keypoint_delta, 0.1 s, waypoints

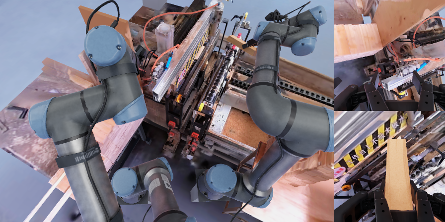R 403 694 769, -57 76 32, 79 38 48, 43. L -127 505 448, -1 84 54, 63 -42 65, 64. Camera 1172, -2 87 49, 100 2 0

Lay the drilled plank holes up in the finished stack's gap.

R445458415516512481452491427 L591489452489450536562490536
